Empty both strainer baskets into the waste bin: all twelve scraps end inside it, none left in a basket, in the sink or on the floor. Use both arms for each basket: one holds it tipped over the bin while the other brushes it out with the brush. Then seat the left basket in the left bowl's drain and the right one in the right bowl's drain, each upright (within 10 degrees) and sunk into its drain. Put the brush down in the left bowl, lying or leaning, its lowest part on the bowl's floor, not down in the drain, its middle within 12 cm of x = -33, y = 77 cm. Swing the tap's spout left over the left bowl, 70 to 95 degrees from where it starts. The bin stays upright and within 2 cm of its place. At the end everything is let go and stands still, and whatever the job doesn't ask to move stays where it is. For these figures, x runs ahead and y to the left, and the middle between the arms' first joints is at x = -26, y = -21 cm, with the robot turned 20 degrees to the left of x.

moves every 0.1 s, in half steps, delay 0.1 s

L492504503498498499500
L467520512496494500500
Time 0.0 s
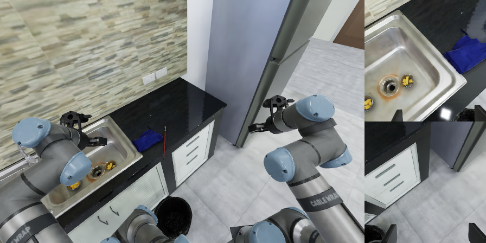C547 R580644371496588547600501507088 L395643354493588547599501512088

L429544524492486498500
L385574539486476497500
L342612551480466496500
L306650559474456498500
L343626546479464498500
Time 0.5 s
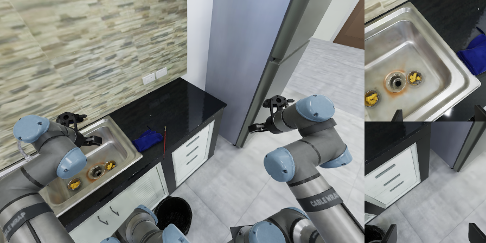C547 R580644371496588547600501507088 L383651358490590542598501521088

L328656548475458500500
L318686545474452502500
L355654535478462502500
L342690530476454503500
L339720522475450505500
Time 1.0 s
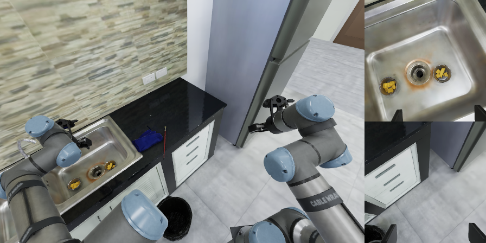C547 R580644371496588547600501507088 L356674365482595527591505542088

L373680514479460505500
L370710506476454508500
L377728494477452510500
L405684491480462508500
L410702482481460510500
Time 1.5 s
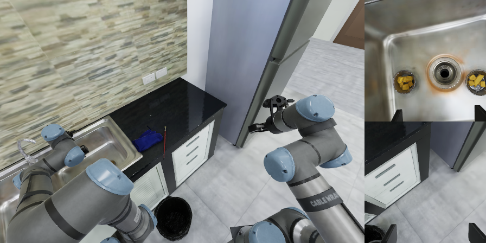C547 R580644371496588547600501507088 L335704367475596510578514561088

L420706472480458512500
L428712465479458514500
L441702458481460515500
L456672459484466514500
L472630467487474511500
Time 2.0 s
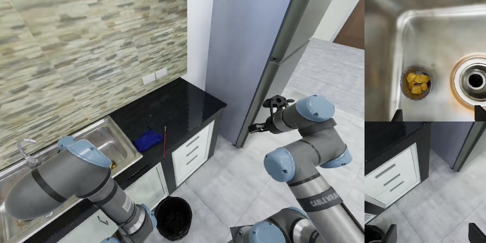C547 R580644371496588547600501507088 L323735363469595494562525574088

L485584476492484507500
L491550486495490504500
L497526492
L499512497
L501506498
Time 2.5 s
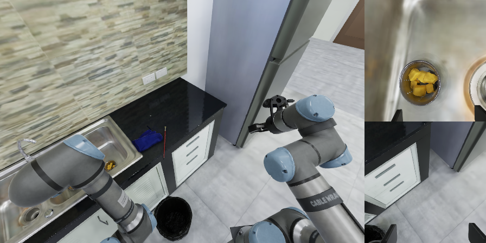C547 R580644371496588547600501507088 L320747360466593487554531578088

hold
hold
R488504510
R454516537497500501500
R398534573495500502500
R329560611492500503500
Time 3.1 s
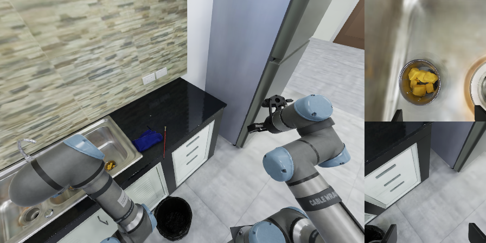C547 R578645373496589546600501507088 L320748360466593487554531578088

R251588634490502502500
R285576608491502500500
R230600602491502500500
R293578567
R233606556
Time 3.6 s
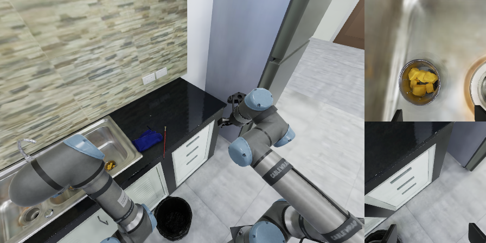C547 R547656390496591542600502506088 L320748360466593487554531578088

R292584535
R230616519499500497500
R291592507
R237622484
R300596481
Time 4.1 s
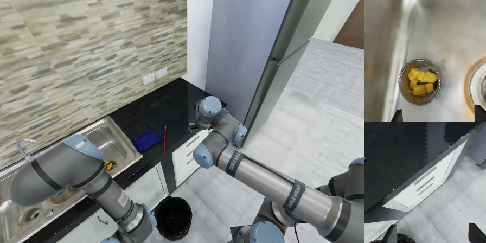C547 R512670395497591540600501506088 L320748360466593487554531578088

R263620457
R322592461
R301608441503498499500
R310608432
R336596434
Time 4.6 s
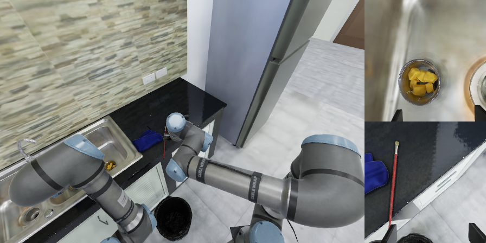C547 R480686390497591541600501506088 L320748360466593487554531578088

R382570449
R426544468
R462524482
R481512492
R490504497
